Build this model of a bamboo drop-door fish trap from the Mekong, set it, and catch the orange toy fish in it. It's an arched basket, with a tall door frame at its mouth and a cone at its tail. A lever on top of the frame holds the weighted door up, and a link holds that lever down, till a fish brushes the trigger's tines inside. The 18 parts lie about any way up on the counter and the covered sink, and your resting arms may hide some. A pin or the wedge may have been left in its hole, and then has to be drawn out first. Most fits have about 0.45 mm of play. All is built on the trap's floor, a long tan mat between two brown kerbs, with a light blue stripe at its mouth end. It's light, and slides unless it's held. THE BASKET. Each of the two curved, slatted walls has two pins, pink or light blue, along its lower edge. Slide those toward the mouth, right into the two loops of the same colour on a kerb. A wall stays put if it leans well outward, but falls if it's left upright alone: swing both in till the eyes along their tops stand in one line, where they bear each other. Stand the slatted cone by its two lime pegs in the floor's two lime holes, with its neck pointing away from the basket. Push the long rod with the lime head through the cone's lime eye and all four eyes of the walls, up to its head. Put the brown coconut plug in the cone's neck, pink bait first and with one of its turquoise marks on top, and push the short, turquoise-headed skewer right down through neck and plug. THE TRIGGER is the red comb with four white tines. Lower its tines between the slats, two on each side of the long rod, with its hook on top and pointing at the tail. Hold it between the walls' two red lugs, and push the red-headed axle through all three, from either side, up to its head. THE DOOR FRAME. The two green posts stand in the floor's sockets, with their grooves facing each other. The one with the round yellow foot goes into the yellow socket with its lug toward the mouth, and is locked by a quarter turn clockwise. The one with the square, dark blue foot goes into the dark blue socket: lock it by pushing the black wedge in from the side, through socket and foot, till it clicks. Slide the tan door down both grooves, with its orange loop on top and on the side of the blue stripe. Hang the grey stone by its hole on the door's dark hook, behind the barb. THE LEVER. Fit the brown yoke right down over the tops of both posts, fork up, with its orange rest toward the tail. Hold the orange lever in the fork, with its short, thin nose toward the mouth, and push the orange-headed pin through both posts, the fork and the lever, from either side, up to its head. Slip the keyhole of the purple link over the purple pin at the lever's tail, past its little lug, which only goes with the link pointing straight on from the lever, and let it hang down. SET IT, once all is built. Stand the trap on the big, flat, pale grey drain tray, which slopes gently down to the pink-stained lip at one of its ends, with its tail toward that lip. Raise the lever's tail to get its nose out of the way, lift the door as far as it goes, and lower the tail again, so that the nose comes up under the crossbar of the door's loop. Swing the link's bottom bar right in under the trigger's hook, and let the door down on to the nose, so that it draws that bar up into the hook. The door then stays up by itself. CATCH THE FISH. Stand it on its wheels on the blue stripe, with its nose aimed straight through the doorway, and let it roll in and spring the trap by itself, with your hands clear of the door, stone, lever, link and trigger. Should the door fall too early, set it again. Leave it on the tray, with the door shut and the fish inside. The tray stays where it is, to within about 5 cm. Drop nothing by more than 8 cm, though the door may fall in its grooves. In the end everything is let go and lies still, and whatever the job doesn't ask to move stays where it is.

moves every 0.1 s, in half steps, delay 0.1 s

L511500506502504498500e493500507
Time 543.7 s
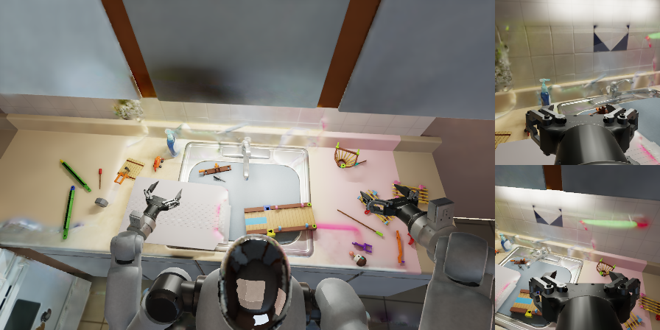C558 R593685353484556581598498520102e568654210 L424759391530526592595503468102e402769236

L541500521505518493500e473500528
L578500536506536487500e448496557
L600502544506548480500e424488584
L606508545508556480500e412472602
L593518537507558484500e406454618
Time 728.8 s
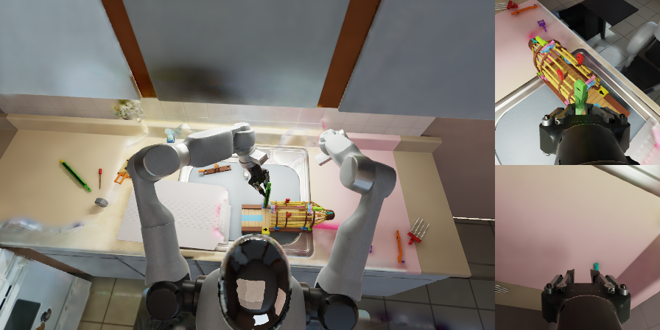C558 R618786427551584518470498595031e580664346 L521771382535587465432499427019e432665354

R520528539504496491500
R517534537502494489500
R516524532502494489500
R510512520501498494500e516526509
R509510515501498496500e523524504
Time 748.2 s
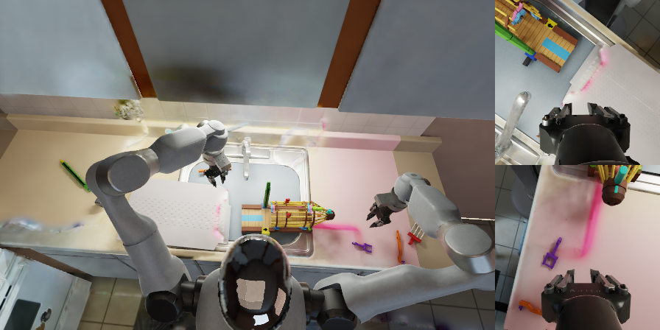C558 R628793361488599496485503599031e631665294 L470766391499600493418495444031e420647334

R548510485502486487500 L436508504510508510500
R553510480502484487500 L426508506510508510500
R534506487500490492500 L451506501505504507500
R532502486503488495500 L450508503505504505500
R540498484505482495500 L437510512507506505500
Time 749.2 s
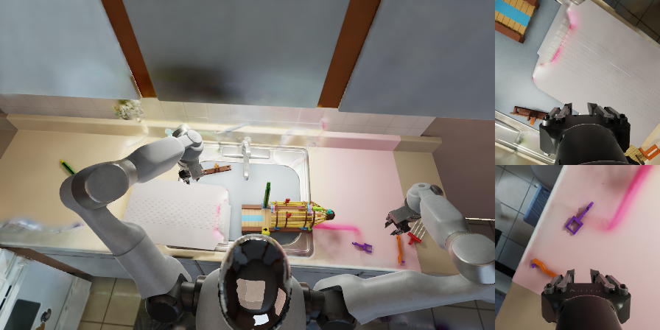C558 R649794353502600499459502591031e631664287 L440770396489599507413494452031e410645325

R532496488504488497500 L451508509
R532496488504486497500 L451508509504502501500
R542494486506480497500 L440510515506504501500
R547494481506480497500 L427514514504504501500
R532496488504488497500 L451508509e482506489
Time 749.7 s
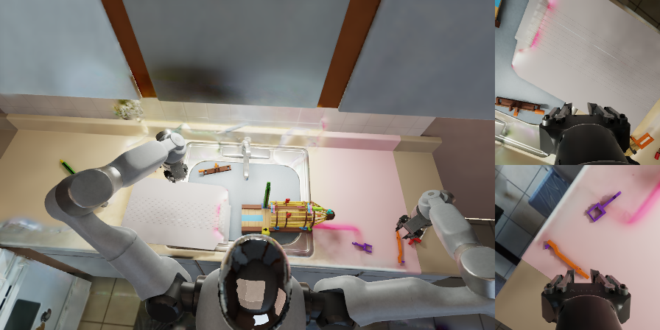C558 R659793349505600503444500583031e633665279 L425773399488599511411494455031e401649321

R529496490504488497500 L451506511504502499500e483506487
R536496487504484497500 L438508516506504501500
R542494484506482497500 L425514514506502501500
R529496490504488499500e493488495 L451508511
R521496492504492499500e487480509 L451508511504502499500
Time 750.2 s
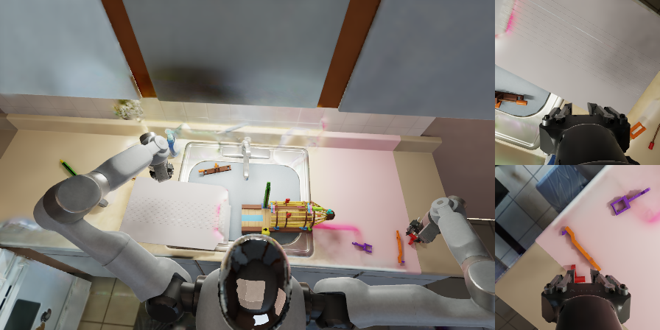C558 R668792346507599507433499574031e634667273 L411776402488598515410495458031e394652317

R530496484501490496500 L440508515506504501500
R532496484501488496500 L425514514504502501500
R519496492502492498500e488482512 L449508512
R508500499e481472530 L448508514504502501500
R507500493 L438510516506504501500
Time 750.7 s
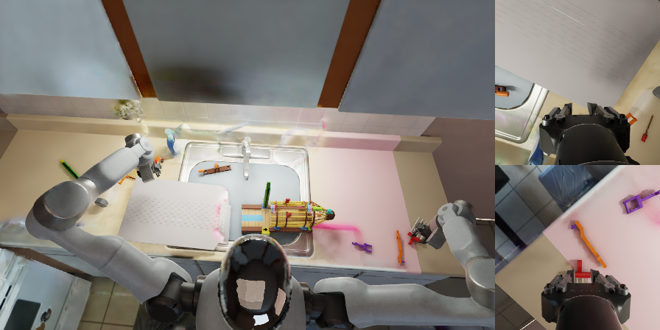C558 R673792344508599510427498568031e632664274 L397778406487597519408496461031e388657314

R503500495 L425514514506502499500e484514489
Re482476532 L449506512e499500496
Re477470541 L445506510505502503500
R505500493 L438508516505504503500
L425514512504502501500
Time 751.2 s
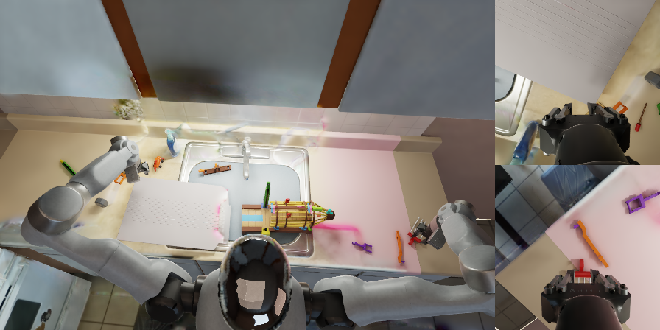C558 R674791344509599510427500568031e628659280 L383780410487596524407497464031e384661312

Re480478536 L447508512e503500504
Re474472548 L447510510504500499500e510492508
R504498497 L436508516506504501500
L417514514505502503500
Re479482539 L447510508e507500513
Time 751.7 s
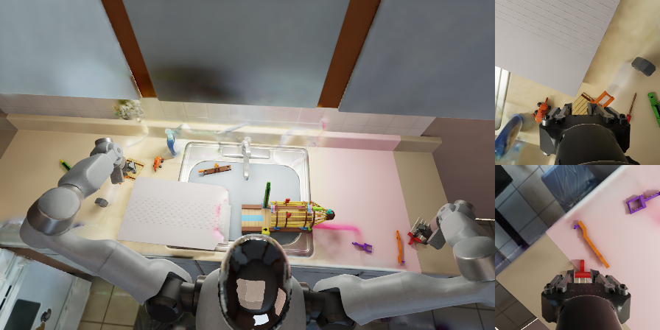C558 R674791344508599509427500568031e626656285 L368783413488595529406498467031e382664313

Re474478548 L447508510504502501500e516492519
R504498497 L434508515507504503500
L417514512505502503500
Re480488536 L443508511e508504523
Re476486543 L443506513504502501500e516500530
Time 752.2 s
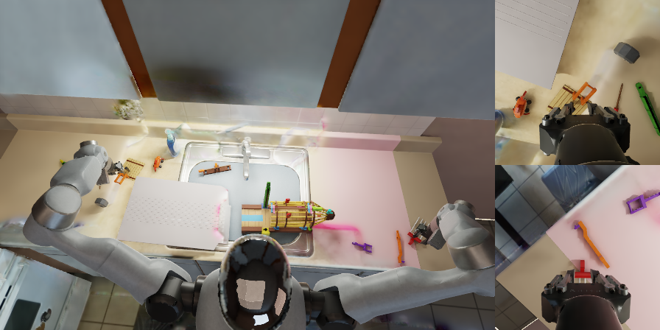C558 R674791344508599510427499569031e623654289 L353786416488594532405499470031e381667316

L434508515507504503500
L417514512505502503500
L443508509e507514527
Re477490541 L444504515504502501500e512512532
Re474490546 L440504515505504503500
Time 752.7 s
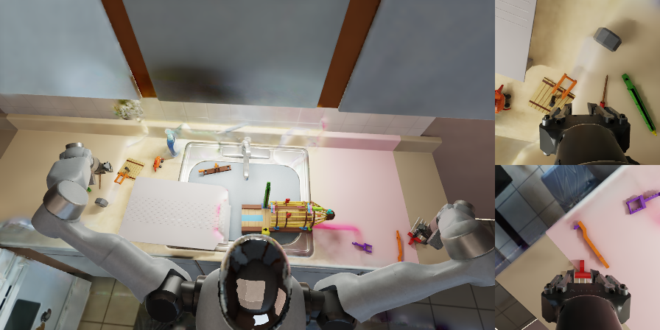C558 R673792344508599510427499569031e621653294 L340789419489593536404500473031e383670322

R503500495 L432508507505502503500
L449506508
L469502508e510510522
Re480496534 L475500507502500502500e515504524
Re477494539 L472500505
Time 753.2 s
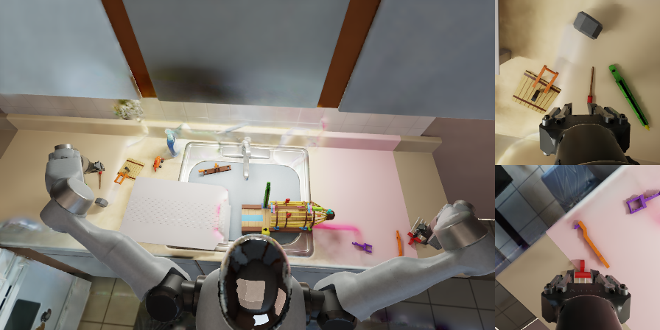C558 R674791344508599510427499569031e618651298 L330790422490591539403500475031e383675327

L472504501503500504500
L478502502
L484502501
Re482498532 L484502503e507510517
Re480498536 L482502503500502500500e508510519
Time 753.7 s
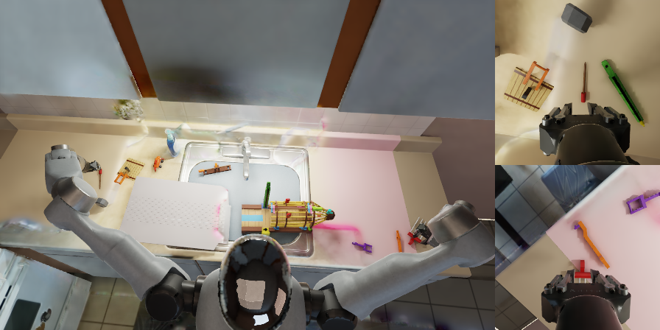C558 R674792344508599510427499569031e616651302 L325791423489591541403499475031e383678329

L480502502
L484498501
L492500500
Re491500518
Re491500516
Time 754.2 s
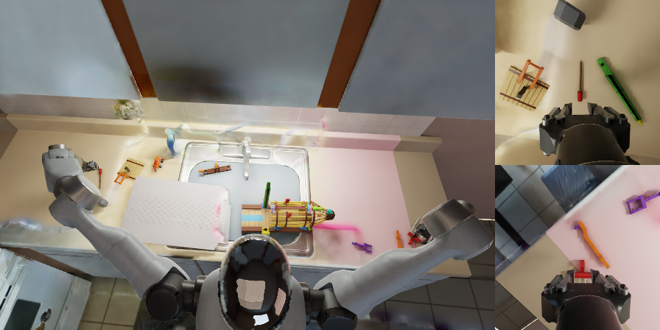C558 R674792344508599510427499568031e614651306 L322791423489591541403499476031e384680332

hold
hold
hold
L497518507
L494538513
L495546515
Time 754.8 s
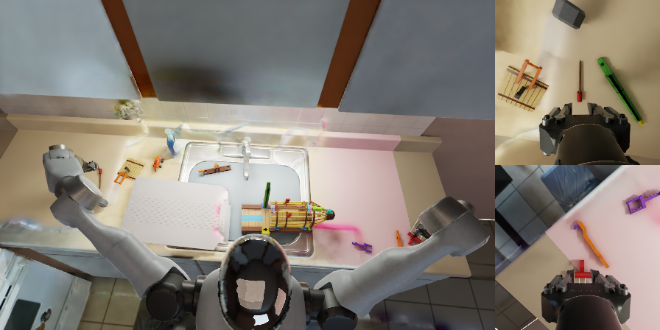C558 R674791344508599510427500568031e613651307 L322794424489591541403499476031e384682333

L492536514
L492528514
L494518509
L496514509
L498512511e509514517
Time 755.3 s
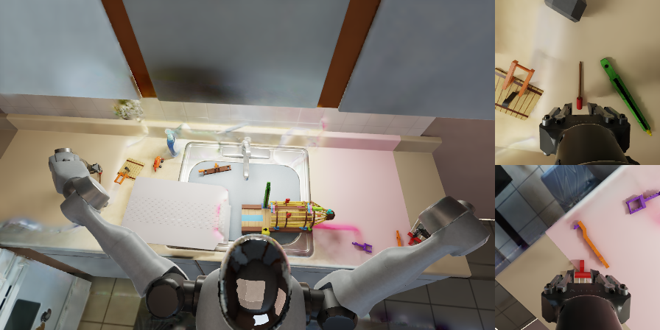C558 R674791344508599510427500568031e613651308 L321802427489591540403499476031e385690337

L498514509e511514516
L497512505
L497512505
L500512508
L500508508
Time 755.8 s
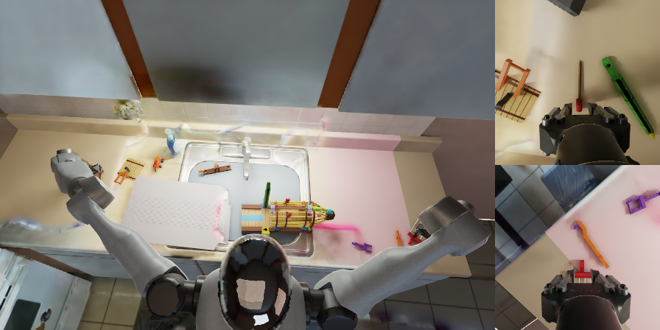C558 R674791344508599510427500568031e613651308 L320806428489591541403499476031e386694339

L499502506
L501498504
L502498502502500500469
L502500502502500500469
L502500500500500500479
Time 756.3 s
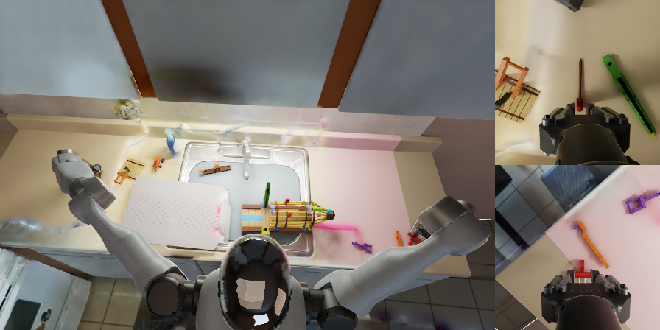C558 R674791344508599510427500568031e613651308 L320806429489590541403499476017e386695340

L500500500500500500489
L500500500500500500489
L500500500500500500489
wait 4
R503520504
R503540506
R503550504
R504544501
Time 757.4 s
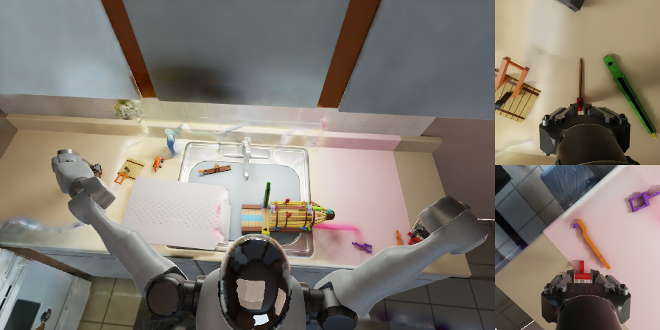C558 R674796344509599510427500568031e614653309 L320806429489590541403499476012e386695340

R505536503
R504524501e504516520
R502520502e500514520
R504516501
R504516501
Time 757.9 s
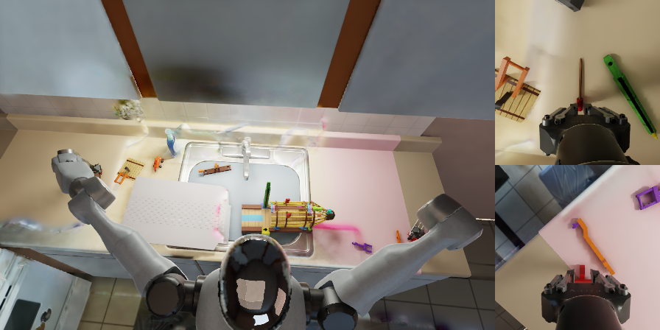C558 R675803345508599509427500568031e617658313 L320806429489590541403499476012e386695340

R502514502
R502510500
R502510502
R502514502
R502514502
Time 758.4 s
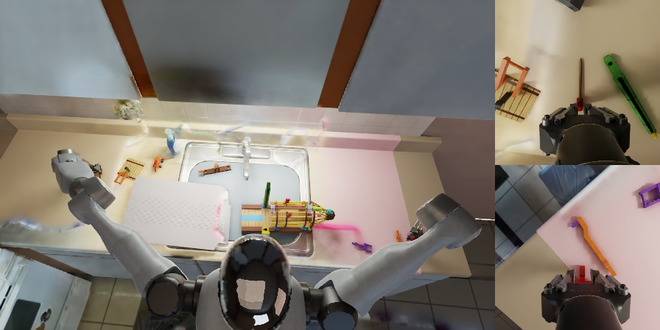C558 R675806345508599510427500568031e618660314 L320806429489590541403499476012e386695340

R502508502e498506511
Re496502509
R502500500502498500469
R502500500502500500469
R499502496500500500480
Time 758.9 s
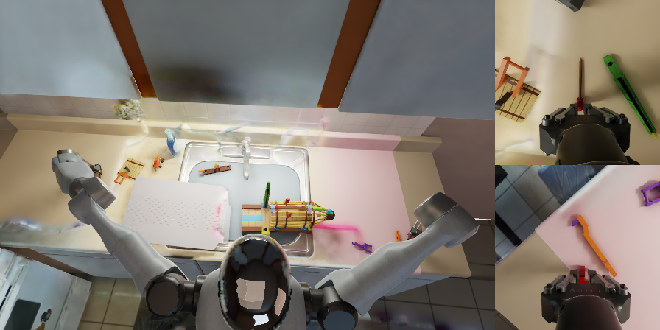C558 R675807346508599510427499568016e618661315 L320806429489590541403499476012e386695340

R500502498500500500490
R500500498500500500490
R500500498500500500490
R498502500
R500500500
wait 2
R500486500 L500486500
R500470500 L500470500
R494444501 L506446499500502500490
R490430500500502500490 L512432498500504500490
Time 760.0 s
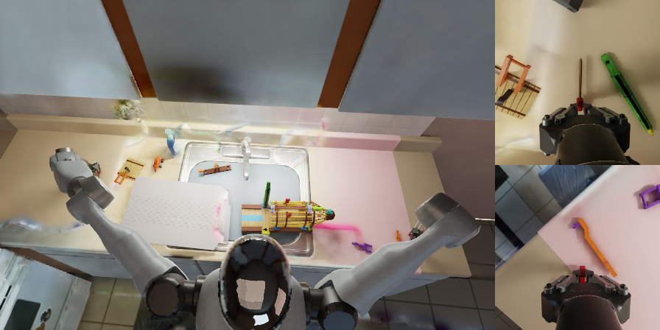C558 R675804344508599510427499568011e616658314 L320802428489590541403499476012e386691339

R470426490498506500490 L529420492500510498490
R452428481496508499490 L544416484500516498490e523416483
R438446473496510499490e426446506 L551430480500518498490e528420485
R436462472496510499490e429456511 L550448476498520500490
R437472467494510499490 L550458472498520498490
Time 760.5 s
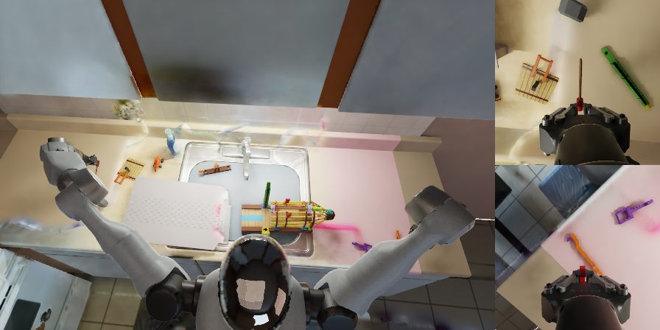C558 R664789340508599507432501573011e603646312 L328783426494590542401499488012e390674335

R459480479496506499490 L535470483500512498490
R457478486496506501490 L536468485500512498490
R446474486496510503490 L547462479498518498490
R436468486494510503490 L554448482500520500490
R457478490496506501490 L536466487500514500490
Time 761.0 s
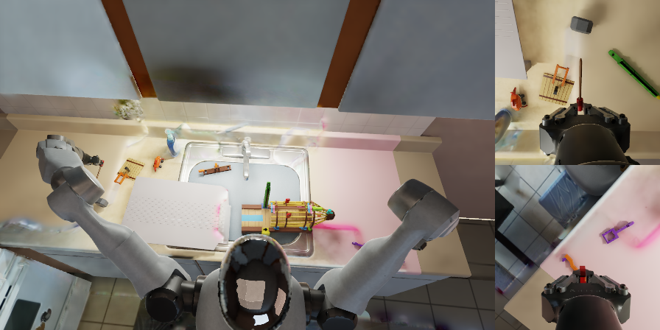C558 R651784335507600502438503579011e591639313 L339773421500591541400499503012e393663329

R457476500498506502490 L537470483500514498490
R446470504499510504490e468474473 L545462477498518498490
R436462508499512504490e464470462 L554448482500520500490e534456483
R455474509501508504490 L537466489500512500490e525470493
R458474512499506504490 L533472481500512498490
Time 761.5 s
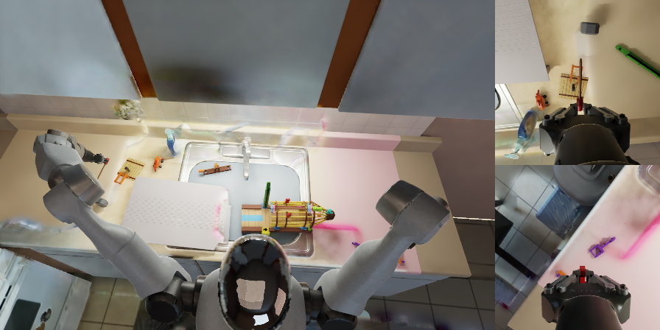C558 R637777334504600499445503584011e582634309 L349763417506591541401499517012e399654325

R448468514499510506490e481482467 L543464478500518498490
R441462519499510506490e481478455 L551450480500520500490
R452472517501508508490 L538466487500514500490
R454472517501508506490 L537476483500514498490
R448466516501510506490e483484465 L548476477500518498490
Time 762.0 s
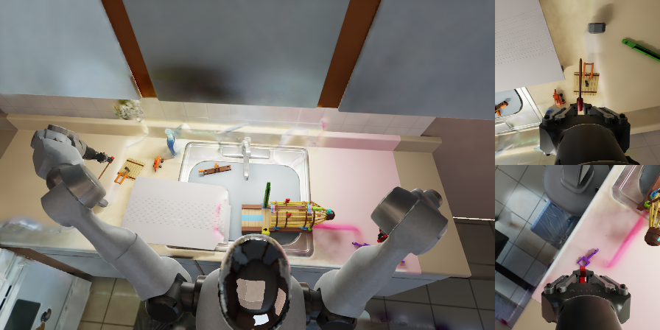C558 R624771337497600498453500588011e577630302 L359754413512591539405500530012e404647320

R440462517499510506490e501482439 L559468479502522500490
R454474517501508506490 L542478484500514500490
R454474517501508506490 L545490479500514498490e522480490
R446468514499510506490e491490465 L556492475502520498490
R437462520501510508490e487490462 L566492471502522498490
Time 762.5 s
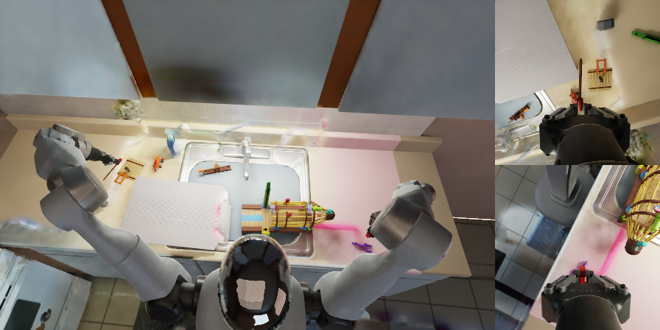C558 R611764340491600497463499593011e575627295 L371749408519591537411500545012e408641316

R456472516503506506490 L547496477502516498490
R462474513499508506490 L550498476502516498490
R454472515496512509490e506498478 L562500474504520499490
R451468520498512509490e515498471 L572500470504524499490
R465476517501506508490 L551502478502516498490
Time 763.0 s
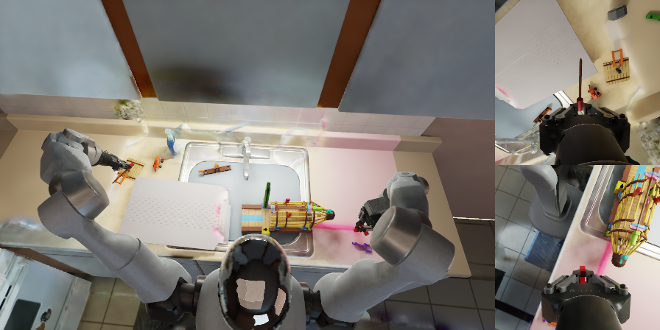C558 R598757343483598496472499596011e574626289 L385748402526590536420499560012e412637311

R470480514498506509490 L549502479502516498490e519488490
R464478515495512515490e542508484 L560500474504520497490e524484487
R462476515495512515490e559510477 L571500468502522498490
R470482516498508513490 L548502477502516498490
R474484515496508511490 L551500480502516500490
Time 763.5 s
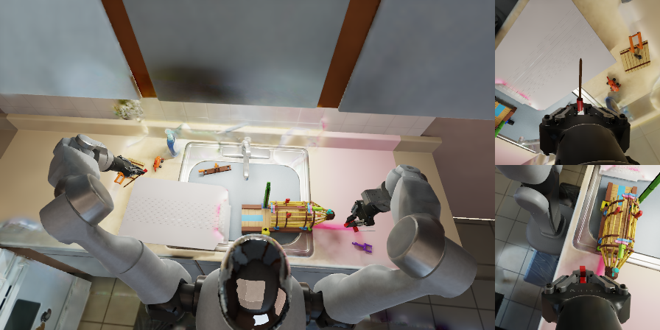C558 R588752345471596495481500598011e581627285 L399748396533589533430499572012e416633307

R470482514493512516490e561518486 L560500474502520500490
R466482515493512518490e580526481 L574498470504524497490
R472484515499508515490 L549500479504516497490
R476484515496506513490 L549500480502516498490
R470480516493510518490e541518500 L561500476502520500490
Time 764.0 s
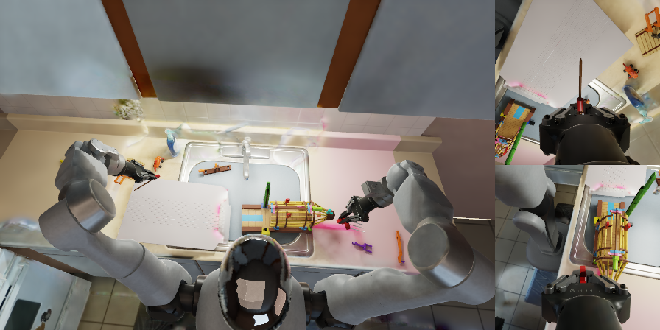C558 R581748347459591492489504599011e592631283 L412748390539588529442498582012e419631303

R466482517494512520490e547522499 L574500470504524499490
R476488513497508515490 L549500479504516497490
R476488515499506515490 L549500479502516498490
R465486521497508519490 L560500474504522499490
R461484522498508521490 L574500470506526497490
